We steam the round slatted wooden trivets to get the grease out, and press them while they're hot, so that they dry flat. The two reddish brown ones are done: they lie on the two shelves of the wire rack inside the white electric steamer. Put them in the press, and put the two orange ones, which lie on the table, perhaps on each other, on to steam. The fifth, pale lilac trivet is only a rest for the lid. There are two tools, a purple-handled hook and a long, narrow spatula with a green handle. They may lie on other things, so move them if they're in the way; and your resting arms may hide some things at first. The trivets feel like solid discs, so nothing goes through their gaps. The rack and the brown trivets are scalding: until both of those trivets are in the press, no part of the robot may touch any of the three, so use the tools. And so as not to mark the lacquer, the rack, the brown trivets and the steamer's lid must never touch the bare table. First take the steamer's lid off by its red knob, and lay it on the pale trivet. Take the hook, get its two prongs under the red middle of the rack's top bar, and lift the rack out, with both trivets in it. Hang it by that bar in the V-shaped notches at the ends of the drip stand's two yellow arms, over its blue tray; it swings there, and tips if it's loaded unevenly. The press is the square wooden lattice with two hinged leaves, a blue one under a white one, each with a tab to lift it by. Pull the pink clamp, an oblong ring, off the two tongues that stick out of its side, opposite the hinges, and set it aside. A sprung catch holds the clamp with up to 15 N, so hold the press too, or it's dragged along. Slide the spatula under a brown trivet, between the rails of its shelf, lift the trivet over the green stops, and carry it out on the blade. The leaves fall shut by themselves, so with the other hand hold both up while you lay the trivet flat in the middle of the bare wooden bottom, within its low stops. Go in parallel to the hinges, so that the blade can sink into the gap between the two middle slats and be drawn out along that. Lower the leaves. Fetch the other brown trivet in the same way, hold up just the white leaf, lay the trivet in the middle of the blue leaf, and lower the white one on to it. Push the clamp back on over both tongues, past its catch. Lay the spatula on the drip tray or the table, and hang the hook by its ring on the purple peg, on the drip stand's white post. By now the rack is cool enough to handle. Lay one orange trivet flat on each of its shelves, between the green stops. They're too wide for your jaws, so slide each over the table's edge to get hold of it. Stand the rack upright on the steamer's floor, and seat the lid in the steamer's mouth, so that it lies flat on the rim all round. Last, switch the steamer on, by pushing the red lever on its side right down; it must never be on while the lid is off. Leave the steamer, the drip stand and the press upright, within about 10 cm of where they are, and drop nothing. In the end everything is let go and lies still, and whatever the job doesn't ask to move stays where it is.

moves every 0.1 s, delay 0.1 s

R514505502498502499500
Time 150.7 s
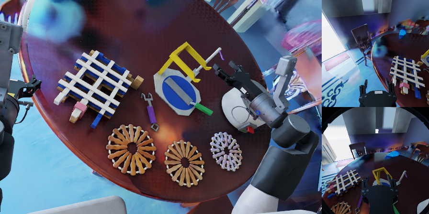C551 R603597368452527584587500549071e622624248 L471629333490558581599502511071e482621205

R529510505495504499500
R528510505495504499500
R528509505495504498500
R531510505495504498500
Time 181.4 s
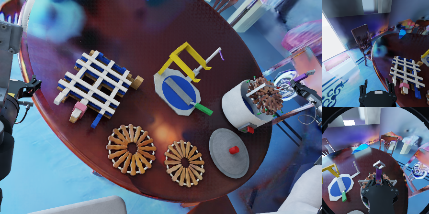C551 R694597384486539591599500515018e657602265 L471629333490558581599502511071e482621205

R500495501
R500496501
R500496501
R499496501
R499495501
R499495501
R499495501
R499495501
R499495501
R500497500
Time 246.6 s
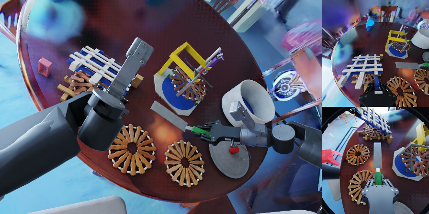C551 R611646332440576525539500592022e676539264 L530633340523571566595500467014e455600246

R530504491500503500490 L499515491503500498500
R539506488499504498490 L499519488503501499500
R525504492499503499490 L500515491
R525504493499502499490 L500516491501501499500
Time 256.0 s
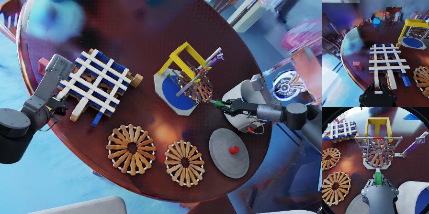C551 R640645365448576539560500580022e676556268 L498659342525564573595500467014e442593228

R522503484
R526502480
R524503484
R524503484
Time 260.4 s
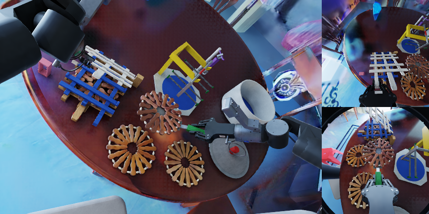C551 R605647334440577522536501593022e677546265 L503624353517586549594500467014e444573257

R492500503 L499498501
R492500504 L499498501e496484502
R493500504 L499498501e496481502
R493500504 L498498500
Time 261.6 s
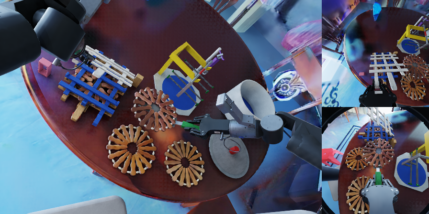C551 R600647336439577521533500594022e677551266 L503623354517585549594500467014e443566258

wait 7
R493503503
R486506505
R475509509
R469511512
R470508511
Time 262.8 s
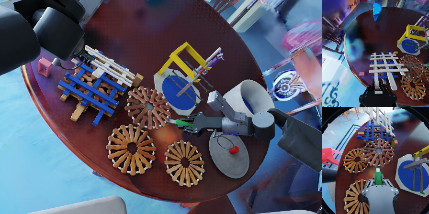C551 R594651338440577521533500594022e676559269 L502623354517585549595500467014e443566258

R469506511
R468507513
R473504510
R472500510
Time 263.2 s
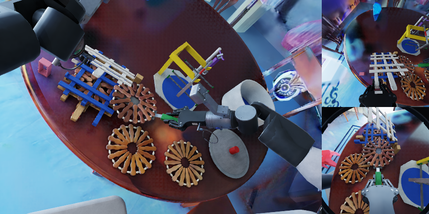C551 R582654343440577521533500594022e672572273 L502623354517585549595500467014e443566258

R468501511
R475499507
R476499507
R472501510
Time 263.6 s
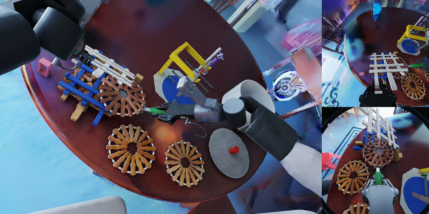C551 R572654346439577521533500594022e667580278 L502623354517585549595500467014e443566258

R476499506
R475498507
R474500509
R476499506e483517508
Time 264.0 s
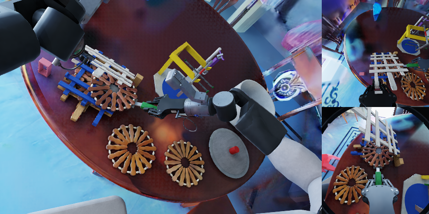C551 R563655350440577521534500594022e661586282 L502623354517585549595500467014e443566258

R480499506e485514506
R482501505
R482500504
R488499504
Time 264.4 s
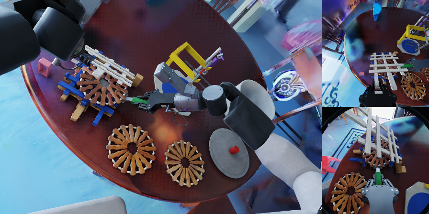C551 R555655352439577521533500594022e655591285 L502623354517585549595500467014e443566258

R491500503
R492501502
R494501501
R497502501
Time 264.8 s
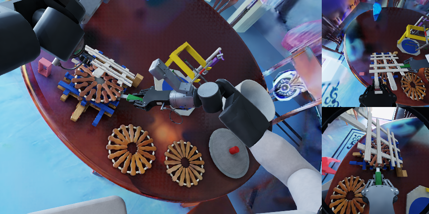C551 R551655353439576521533500594022e652593287 L502623354517585549595500467014e443566258

R499504501
R499506500500499499490
R499507500
R499507500
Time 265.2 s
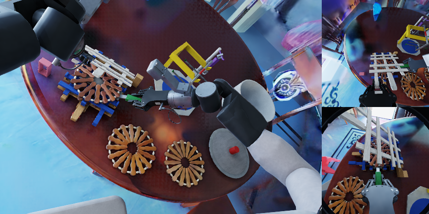C551 R551656354440577521533500594022e651593287 L502623354517585549595500467014e443566258

R499505499
R500503498
R500503498
R500503498
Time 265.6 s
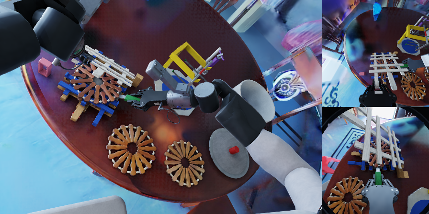C551 R551657354440577521532500595022e651594288 L502623354517585549595500467014e443566258

R500503498
R501502498
R501502499
R501502499
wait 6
R500502500
R500503500
R501502500
R501502500
R501502499
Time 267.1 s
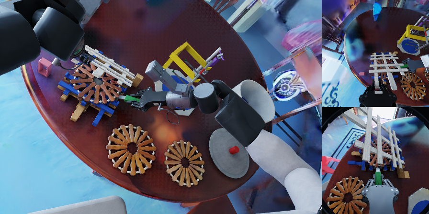C551 R550658354439577521532500595022e651593287 L502623354517585549595500467014e443566258

R501502499
R501502500
R501502499
R501502499
R501502499
R501502499
R501502499
R507501497
R514500495
R527500492
R534500490
R526500493
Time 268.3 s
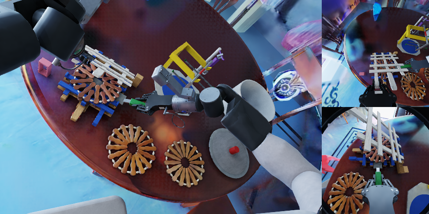C551 R557658351439577521532500595022e655591284 L502623354517585549595500467014e443566258

R525500493
R530500490
R526500493
R526500492
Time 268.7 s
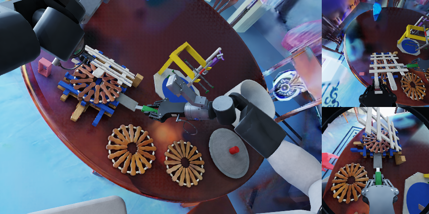C551 R568658348440577521532500595022e663585279 L502623354517585549595500467014e443566258

R530499490
R527500493
R527499492
R530498490
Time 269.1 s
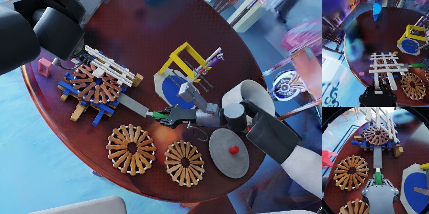C551 R578658344440577521532500595022e669578275 L502623354517585549595500467014e443566258

R523500494
R515500495
R511497495
R515496496e506489493
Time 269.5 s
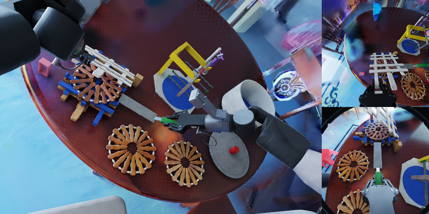C551 R587658341440577521532500595022e672572272 L502623354517585549595500467014e443566258

R515495496e506488493
R512487496
R509479497
R505467499
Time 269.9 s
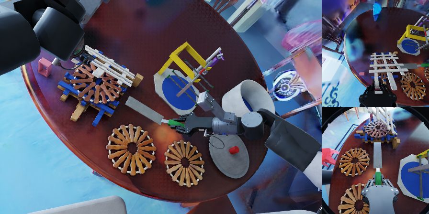C551 R592655340440577521533500594022e675565269 L502623354517585549595500467014e443566258

R504462499
R503475501
R501490503
R499498501
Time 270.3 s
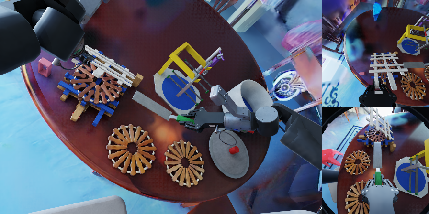C551 R594645339440577521533500595022e676557268 L502623354517585549595500467014e443566258

R499498501
R499497501
R499497501
R499498501
R499498501
R498497501
R498497501
R499498501
R499498501
R499497501
R498497501
R499498501
R499498501
R499498501
R498497501
R498497501
R499498501
R499498501
R499498501
R499498501
R499498501
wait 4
R508510505500505500490 L499504496501500500490
R517519510500511500490 L497509493502500499490
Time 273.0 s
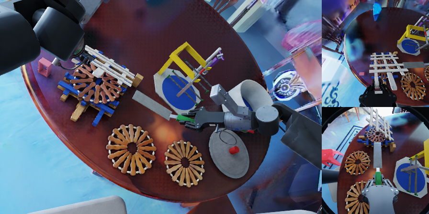C551 R594645340440577522534500594022e676557268 L502623354517585550595500467014e442566257

R525528511499514499490 L496515490503500498490
R526529510499513499490 L496519488503500499490
R520524508499510500490 L497518488502500499490
R516524506499509500490 L496523486503500499490
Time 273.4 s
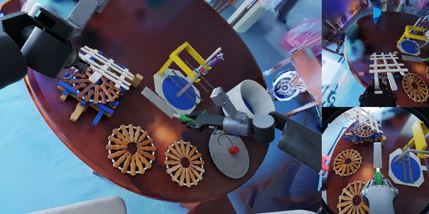C551 R602653345444577532549499587022e676558268 L501627351519582555594500467014e440568252

R516526507500509500490 L496527485504500498490
R510526503499506500490 L496531484503500498490
R505523500 L496533484503500498490
R501518499 L496533485504500498490
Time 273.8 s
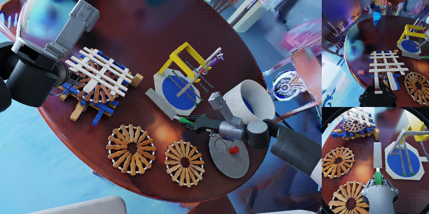C551 R607662348448577537558500582022e676562268 L500635348521576561594500467014e437571245

R501515498 L497533485504500498490
R500509498 L497534487503500499490
R501504498 L498534488503500499490
R501502499 L498534490503500498490
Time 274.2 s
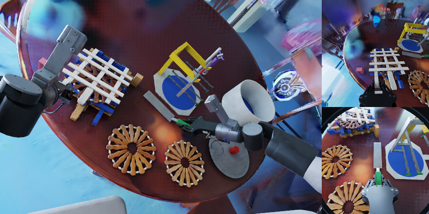C551 R607666348448577537558500582022e675566268 L499645344523570568594501467014e436575239

R501502499 L498534491503500498490
R501502499 L499529492503500499490
R501502499 L499525493502500499490
R501502499500500500521 L499517494500500499521
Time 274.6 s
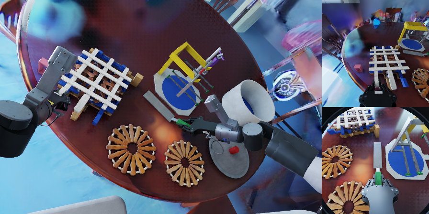C551 R607666348448577537558500582022e675566268 L498654343525564573594500467014e437579237

R500502499500500500521 L499511495498500500521
R500502499500500500518 L500505497499500500517
R501502499 L501503498
R501501499 L501503499
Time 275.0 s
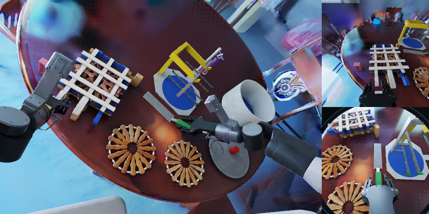C551 R607666348447576537558500582041e675566268 L498657342525564573595500467034e437580236

R501501499 L501503499
R501501499 L501503498
R501501499 L500494494
R501501499 L498486490
L493486494
L491490499
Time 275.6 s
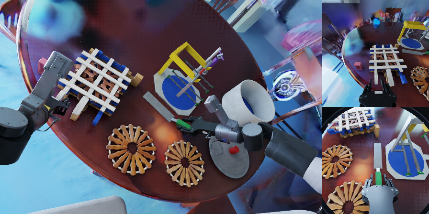C551 R607667347447577537558500582042e675566268 L497654340525564572594500467034e436578234

L481494507502500499509e497499490
L472495513504501498509e498499490
L468499513503499499506
L474503519503499500505
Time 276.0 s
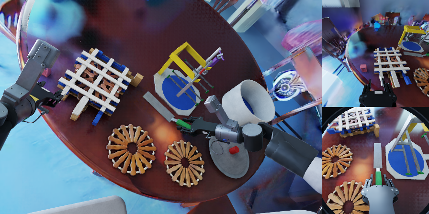C551 R607667347448577537558500582042e675566268 L489650343527561574594499466042e435577232

L481504525504500499500
L484505525504500499500
L488504519
L494505516502500499500
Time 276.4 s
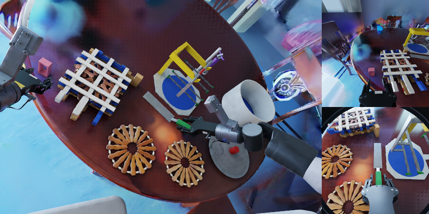C551 R607667347448577537558500582042e675566268 L481651352528557578594500466046e436578234

L498504515
L499506512501501499500
L499504510
L499504508
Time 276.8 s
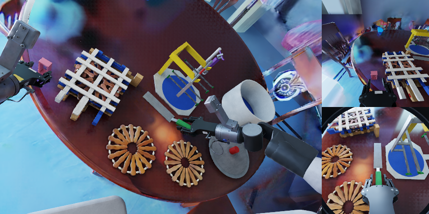C551 R607667347448577537558500582042e675566268 L480653358529555579594500466046e438580238

L500503507501500500500
L501503506
L500504506
L500504506501500499500
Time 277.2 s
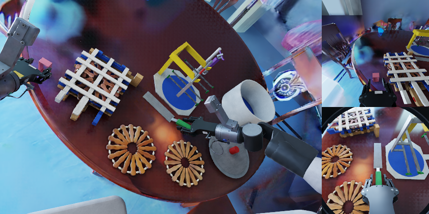C551 R607667347448577537558500582042e675566268 L480653361529554579594500466046e439581240

L500502504e503506500
L501503500
L502503498
L502503499
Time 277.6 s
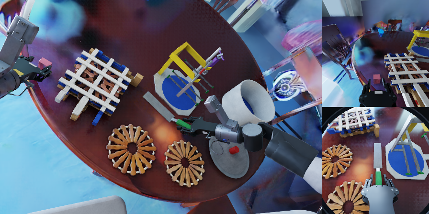C551 R607667347448577537558500582042e675566268 L479653363529552580594500466046e440582240

L502502499
L502502499
L501502499
L501502499
L501503499
L502503499
L501502499
L502502499
L501502499
L501502499
L501502499
L501502499
L502502499
L501502499
L501502499
L501502499
L501502499
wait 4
R500489500
R499478500
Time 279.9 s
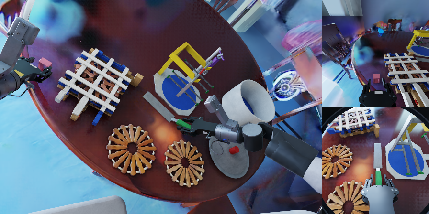C551 R607666347447577537558500582042e675566268 L480654362529553580594500466046e440583240

R494478503500499499500
R489484504
R476486507500497499500
R467488509500496499500
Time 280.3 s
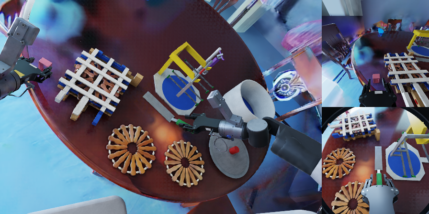C551 R605660348449578535557500582042e675563268 L480654362529553580594500466046e440583240

R463488509501496501500
R463489509500496500495
R462489509500496499495
R458486511500496500500
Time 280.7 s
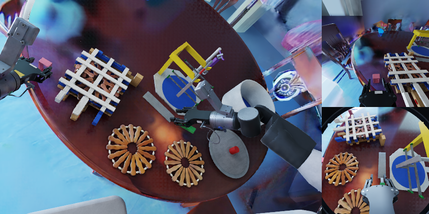C551 R593657350450581532553499585039e672572271 L480654362529553580594500466046e440583240

R472490507500497501500
R472490508500497501500
R469492509500497499500
R459489510500496500500
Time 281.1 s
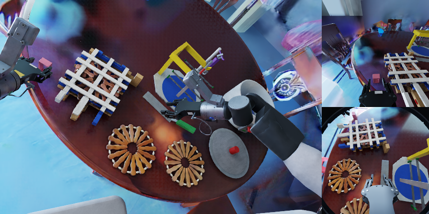C551 R581654353450582529549499587038e667580276 L480654362529553580594500466046e440583240

R473492506
R473491507500497500494
R470492508499497498494
R460489509500496499500e471518522
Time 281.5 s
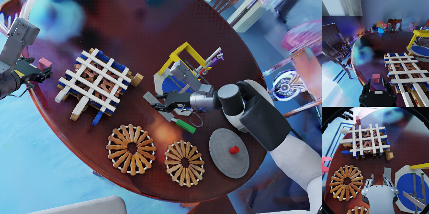C551 R570652356451583526545499589034e660586283 L480654362529553580594500466046e440583240

R473492507500497500500e480511514
R472494507499497501500 L501506502
R469497511499497499500 L502512504
R461495511500496499500 L502517504499501500500
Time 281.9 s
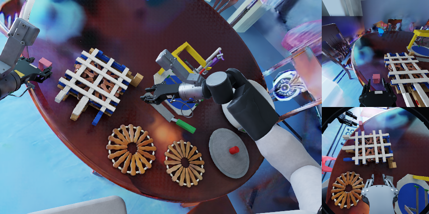C551 R559650359451584523541499591032e651590290 L480655363529552580594500466046e440583241

R474495508500497500500 L501511502
R474498509499497500500 L500509503
R472502512499497499500 L502509505
R468500510500496499500 L503511505
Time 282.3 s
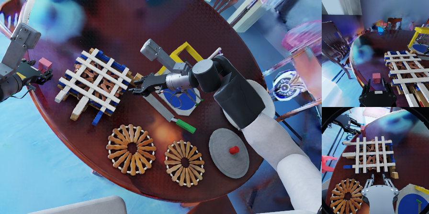C551 R548650362452585520537500593032e642591297 L480660365530553580594500465046e442586244

R474499509500497499500 L502509505
R479499508500497500500 L501507504
R483499507 L501505504
R486500505500499499500 L502504504
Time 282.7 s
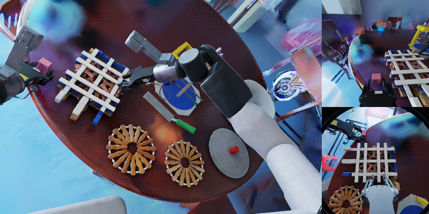C551 R539651366452586518534499594032e632591302 L481663366530553579594500465046e445588246

R488500504 L502503503
R490499503499498500500 L501502502
R491499503 L500502502
R491499504 L501502502
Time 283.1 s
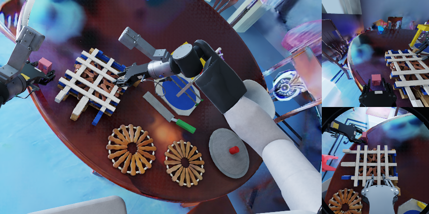C551 R536652367452586516532500595032e628590305 L482664368530553579594500465046e446588247

R491499503 L501502502
R492499502e494493506 L501502502
R494499501e496493505 L500502501
R499498503
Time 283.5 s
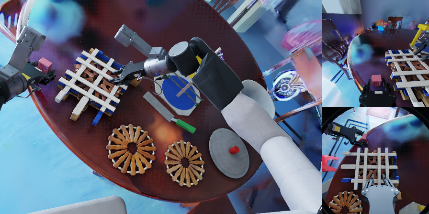C551 R533652368452586516532501595032e626589306 L482665368530553579594500465046e447589248

R500498502
R499498501
R499499501
hold
R499499501
R499499501
R499499501
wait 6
L500500500500500500460
L500500500500500500460
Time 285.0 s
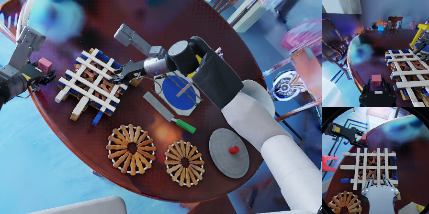C551 R532652368452586516532500595032e626588307 L482665368530553579594500465039e447589248

L500500500500500500468
L500500500500500500470
L500500500500500500470
L500500500500500500470
R498504502 L500485498
R496508503 L500470496
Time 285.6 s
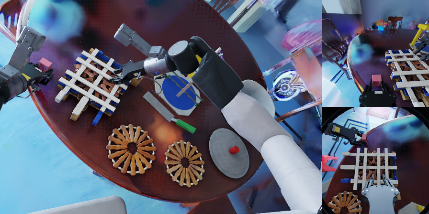C551 R532652368452586516532500595032e625588307 L482665368530553579594500465031e446588247

R496510503 L500461493
R497509502 L501462489
R498508502 L502464485
R497508502 L507471480
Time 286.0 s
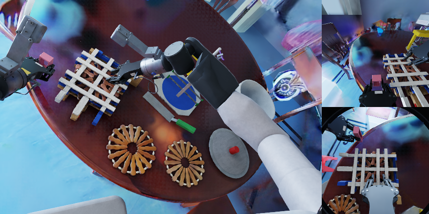C551 R531655370452586516532500595032e623589307 L483652364530554579594500465031e440583242

R497509502 L513478474
R497508501 L515486474e493497478
R499505500500500499468 L516493473e495500480
R500502499500500499468 L518497471
